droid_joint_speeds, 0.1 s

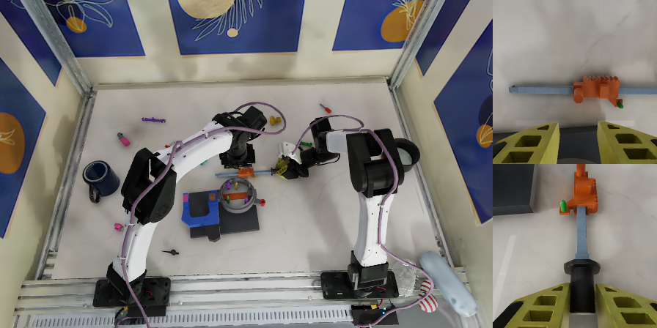R joints 8 122 70 -28 -53 -77, 364 -116 17, -3 80 -59, 100 2 -1, 15. L joints -42 123 104 -61 -6 -43, 353 13 83, 20 -2 -98, 3 -100 3, 26. Camera -175 -7 977, 51 0 -86, -3 -100 -1

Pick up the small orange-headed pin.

[0.01, 0.00, -0.02, 0.02, 0.00, 0.01, 1.00, 0.00, 0.00, 0.00, 0.00, 0.00, 0.00, 0.72]
